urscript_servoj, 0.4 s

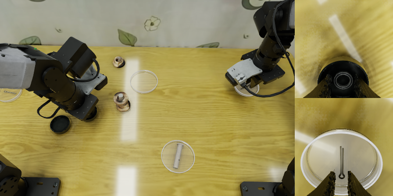R joints 3 106 66 -48 3 -114, 323 -303 15, 2 -4 -100, 90 44 0, 16. L joints -32 82 38 -33 -1 -2, 216 179 16, 18 -11 -98, -50 -87 0, 27. Camera -86 1 564, 54 2 -84, 2 -100 0
servoj([0.0489, 1.8579, 1.1455, -0.8387, 0.0440, -1.9890]) # right
rq_move(210) # right
servoj([-0.5514, 1.4309, 0.6645, -0.5825, -0.0104, -0.0343]) # left
rq_move(181) # left

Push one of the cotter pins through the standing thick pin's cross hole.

servoj([0.0451, 1.8584, 1.1367, -0.8309, 0.0367, -1.9923]) # right
rq_move(221) # right
servoj([-0.5489, 1.4388, 0.6614, -0.5784, -0.0082, -0.0329]) # left
rq_move(192) # left
